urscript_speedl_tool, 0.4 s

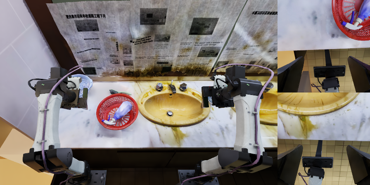R 379 581 407, -2 88 48, 100 1 2, 87. L -316 603 408, 3 90 44, 100 -2 -2, 87. Camera 888, 1 76 65, 100 -1 0

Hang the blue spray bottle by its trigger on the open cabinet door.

speedl(in_tool([0.000, 0.000, 0.000, 0.00, 0.00, 0.00]), a=5) # right
rq_move(0) # right
speedl(in_tool([-0.003, 0.103, 0.136, -0.36, 0.15, 0.28]), a=5) # left
rq_move(0) # left
